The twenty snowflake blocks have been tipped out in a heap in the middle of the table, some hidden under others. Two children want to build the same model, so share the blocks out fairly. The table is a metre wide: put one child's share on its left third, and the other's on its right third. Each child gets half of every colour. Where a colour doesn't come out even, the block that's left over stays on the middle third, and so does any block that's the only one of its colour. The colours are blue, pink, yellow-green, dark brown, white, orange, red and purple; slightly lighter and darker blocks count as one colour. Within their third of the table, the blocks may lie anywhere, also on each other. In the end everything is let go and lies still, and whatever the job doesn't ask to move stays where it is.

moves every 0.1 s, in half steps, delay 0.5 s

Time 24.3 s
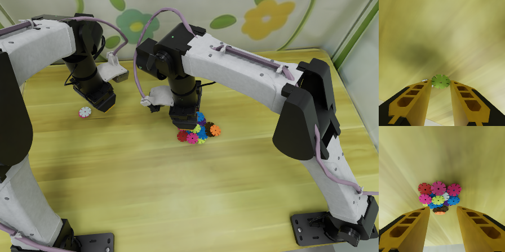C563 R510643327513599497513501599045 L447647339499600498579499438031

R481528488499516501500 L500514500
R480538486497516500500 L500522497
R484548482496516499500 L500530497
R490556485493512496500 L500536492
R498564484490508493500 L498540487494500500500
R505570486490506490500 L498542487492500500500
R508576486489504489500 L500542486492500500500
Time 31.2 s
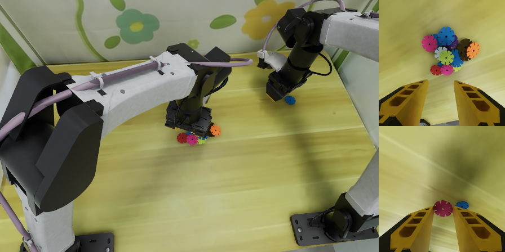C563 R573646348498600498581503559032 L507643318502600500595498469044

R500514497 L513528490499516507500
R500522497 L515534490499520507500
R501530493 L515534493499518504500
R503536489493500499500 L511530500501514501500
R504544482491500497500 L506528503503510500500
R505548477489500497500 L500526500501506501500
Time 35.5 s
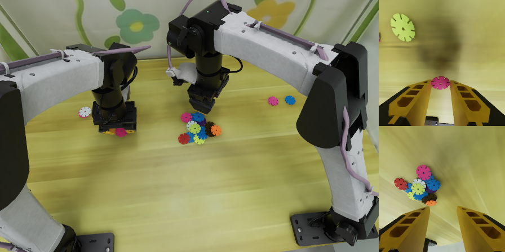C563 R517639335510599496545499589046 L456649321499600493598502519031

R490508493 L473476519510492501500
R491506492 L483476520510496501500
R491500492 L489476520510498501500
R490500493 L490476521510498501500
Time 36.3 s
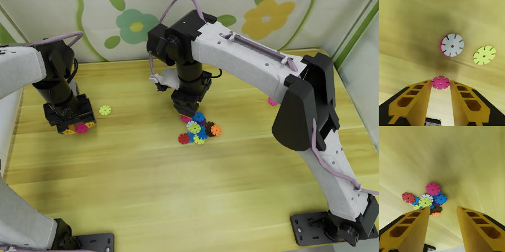C563 R513643335511599498543497590046 L436650322501600493591502542031

L496484510507498501500
L499488507
L500492506
hold
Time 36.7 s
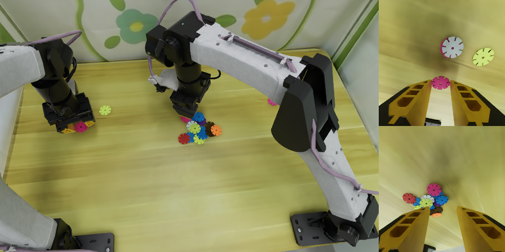C563 R512643334511599499543496590046 L435649324501600495591502542031

hold
hold
hold
R496502499 L500502500
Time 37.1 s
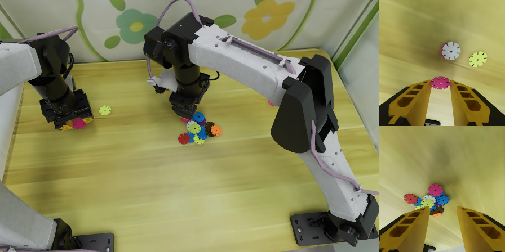C563 R511643334511599500543496590046 L434647325500600498590501543031

R493508496499500501500
R489520492497500503500 L500508500
R483532486 L501514499
R484540479493500502500 L501520496
R486542478493500502500 L501528490
R488544483493500502500 L501536484493500499500
R494542486492500500500 L503544477490500499500
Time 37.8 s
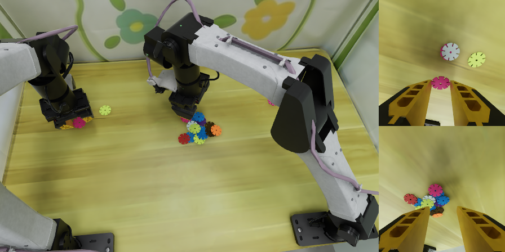C563 R511644335510599500543495590046 L434647325500600499590500543031

R494538489493500499500 L502546472487500499500
R496536490493500499500 L504548470484500499500
R496530490494500500500 L504546470484500499500
R497524489 L504546470484500499500
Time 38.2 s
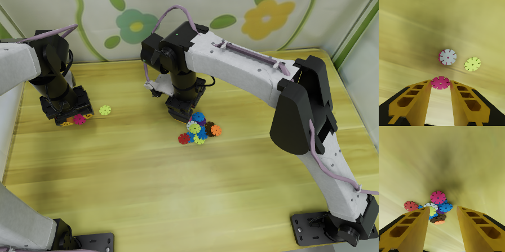C563 R509649334509600501543495590046 L434647328500600504590499543031

R498516487494500500500 L504544467484500499500
R497512489 L502540469484500499500
R497510489 L502538469483500497500
R496510490 L504538470484500499500
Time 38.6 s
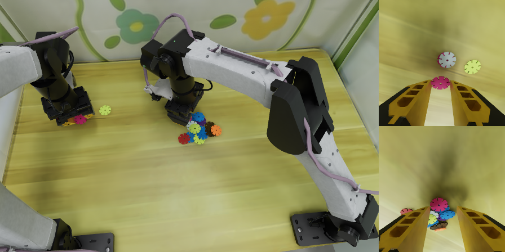C563 R508653334510600500543496590046 L434648329500600505590498543031

R497510492 L504538470484500499500
R498508493 L502532475487500499500
R499506496 L501516487493500499500
L501506496
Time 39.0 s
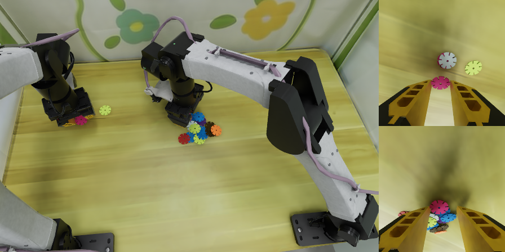C563 R508653334510600500543496590046 L434649329500600505590498543031

hold
hold
R500500500500500500480 L500502497499500501514
R500500500500500500480 L500500497499500501511
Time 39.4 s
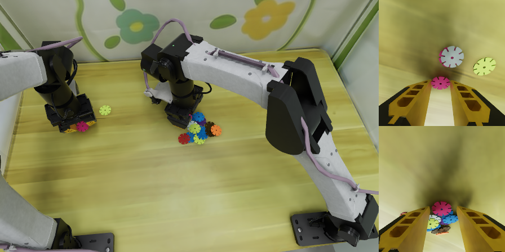C563 R508654332510600498543498590046 L434653325500600499590500543031

R500488503500500500490 L501492499500500500505
R497476506501500501495 L501482499
R496458507503500503495 L503464500
R493442510506500506495 L504446504
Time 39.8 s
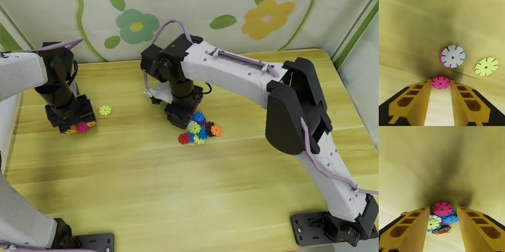C563 R508654332509600498543498590036 L434654325500600498590500543036

R513436518506506506505 L526426519507506501500
R534436525506512506500 L549410536513510504500
R558438523506520508500 L590410543514516505500
R579436522509526511500 L617418544514520505500
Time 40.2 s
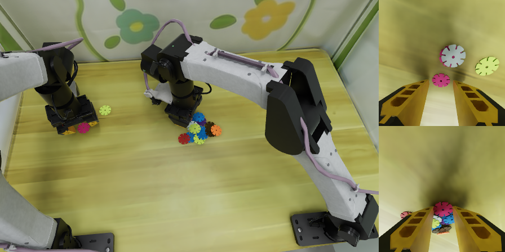C563 R508654332511599497543498590032 L435654323501600495590501543042

R605442521510532513500 L648436543513522507500
R622450515510536513500 L665454543510524507500
R647460512507542510500 L682472543506524508500
R664464515507548510500 L686482538503524511500
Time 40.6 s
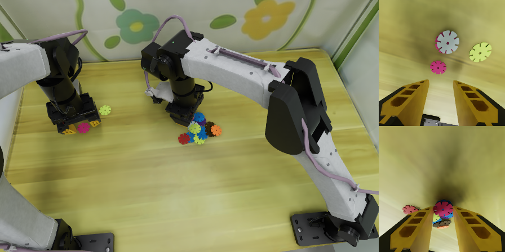C563 R512652331513599494545499589032 L442646323500600491592503538042

R674466519509552508500 L679482540504522510500
R678464520510552510500 L669482539506522508500
R669466519511550511500 L641488536507518507500
R661468518511546508500 L621494534509516506500
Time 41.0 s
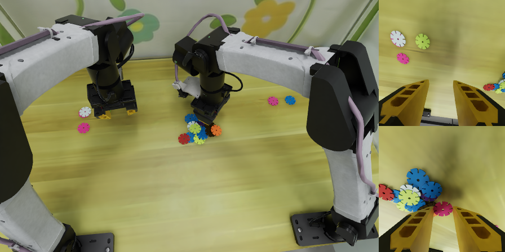C563 R531650332509599494561499580032 L470639329497600494598504520042

R642472515511538508500 L581502526509510506500
R626474514510532507500 L554508522509508503500
R595474511510522507500 L524510515509504503500
R574474510511516506500 L509508511507502501500
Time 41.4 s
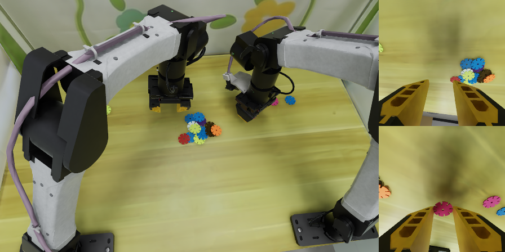C563 R560650334504600493582500557032 L500639333492599492600509504042

R544472509511508506500 L503506508506500503500
R528472508510502504500 L500508506504500504500
R514472508510500501500 L497506503504500504500
R509472508510498501500 L497506503504502504500
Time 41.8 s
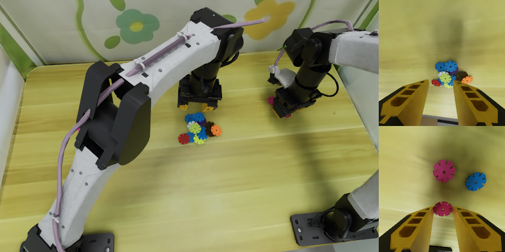C563 R582650335501600493593502536032 L511642335490599493599510499042

R509472508510500501500 L496502501
R509472508510500501500 L499496504
R509472508510498501500 L499496504
R507476507510500501500 L499496504
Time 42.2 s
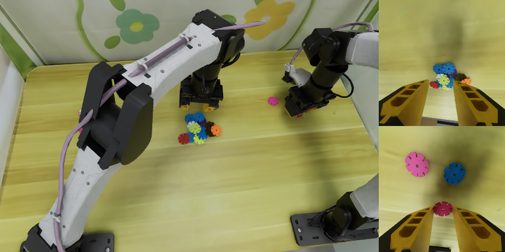C563 R586650335499600494594503533032 L512643336491599494600509500042

R506486503 L500496503
R503494500
hold
hold
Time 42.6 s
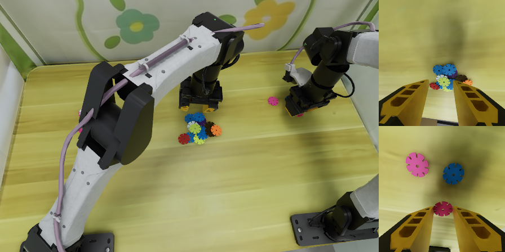C563 R587648336499600496594502533032 L512644335490599494599510500042

hold
hold
hold
hold
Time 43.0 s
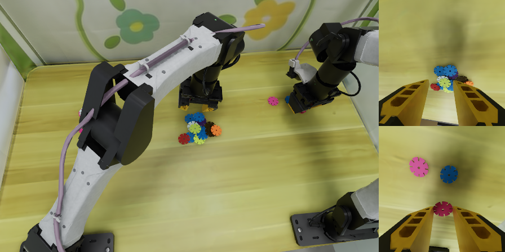C563 R587646336498600499594502533032 L511644336488599496599512499042

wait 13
R500502500 L503500500499494499500
R500504500 L506504497500488497500
R500508500 L513512496499474496500
R500512500 L517522491497460494500
R501518499 L521528490496454493500
R500524497 L521536487493452493500
R501528496 L515538487491462497500
R500530494 L511540489491474497500
